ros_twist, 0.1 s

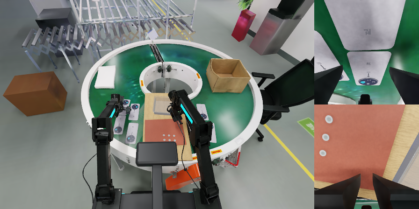R 444 -116 111, 1 0 -100, 96 27 1, 20. L 586 274 24, 51 -6 -86, 11 99 0, 82. Camera -104 27 922, 64 -2 -76, -1 -100 2

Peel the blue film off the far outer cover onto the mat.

right_twist: {linear: {x: 0.000, y: 0.000, z: 0.000}, angular: {x: 0.00, y: 0.00, z: 0.00}}
right_gripper: {position: 0.020}
left_twist: {linear: {x: -0.002, y: -0.001, z: -0.026}, angular: {x: 0.00, y: 0.00, z: 0.00}}
left_gripper: {position: 0.084}
